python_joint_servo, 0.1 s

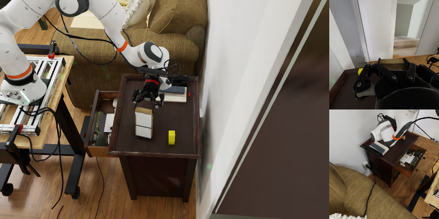R joints 32 60 -23 -90 -50 97 -37, 588 -126 160, -17 -98 -13, -98 18 -4, 80. Camera 731 -840 1141, -4 60 -80, 100 7 0
arm.servo_j([0.554, 1.055, -0.409, -1.569, -0.872, 1.689, -0.645])
arm.gripper.move(0.080)

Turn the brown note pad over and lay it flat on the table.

arm.servo_j([0.546, 1.173, -0.360, -1.395, -0.820, 1.625, -0.700])
arm.gripper.move(0.040)
